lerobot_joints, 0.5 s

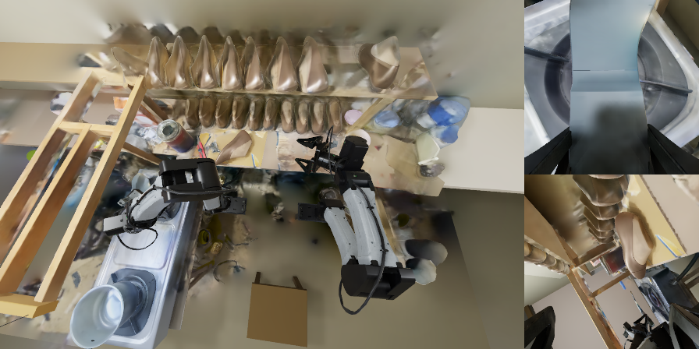R joints 1 42 28 -21 -54 84, 216 -88 193, 47 82 -33, -49 -7 -87, 87. L joints 115 72 40 -35 31 48, -32 505 82, 33 51 -80, 87 -50 4, 53. Camera -63 12 718, 30 7 -95, 10 -99 -4
{"right_j1.pos": 1.3, "right_j2.pos": 42.1, "right_j3.pos": 28.3, "right_j4.pos": -20.6, "right_j5.pos": -53.8, "right_j6.pos": 84.0, "right_grip.pos": 89, "left_j1.pos": 114.9, "left_j2.pos": 72.4, "left_j3.pos": 40.0, "left_j4.pos": -35.1, "left_j5.pos": 30.8, "left_j6.pos": 47.7, "left_grip.pos": 54}

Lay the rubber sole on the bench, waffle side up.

{"right_j1.pos": 1.8, "right_j2.pos": 41.9, "right_j3.pos": 27.7, "right_j4.pos": -21.0, "right_j5.pos": -52.5, "right_j6.pos": 84.0, "right_grip.pos": 89, "left_j1.pos": 115.5, "left_j2.pos": 71.1, "left_j3.pos": 40.8, "left_j4.pos": -34.8, "left_j5.pos": 31.5, "left_j6.pos": 47.4, "left_grip.pos": 43}
